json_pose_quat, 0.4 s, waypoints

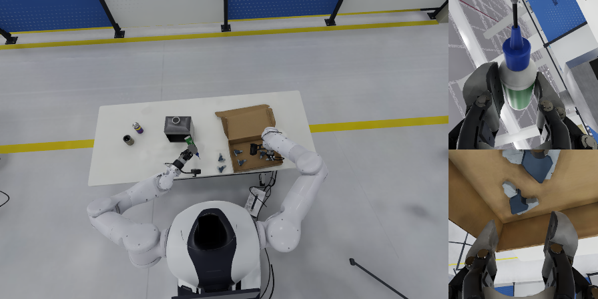R 462 -365 71, -2 -17 -99, 97 -22 2, 56. L 487 99 213, 76 -64 -3, 32 42 -85, 36. Camera 2 -45 1335, 38 -3 -93, -8 -100 -1
{"right": {"position": [0.462, -0.365, 0.071], "rotation": [0.061, 0.780, 0.620, -0.059], "gripper": 0.056}, "left": {"position": [0.487, 0.099, 0.213], "rotation": [0.456, -0.111, 0.710, -0.526], "gripper": 0.036}}

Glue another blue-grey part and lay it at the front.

{"right": {"position": [0.463, -0.384, 0.055], "rotation": [0.057, 0.760, 0.644, -0.066]}, "left": {"rotation": [0.456, -0.111, 0.710, -0.525], "gripper": 0.022}}
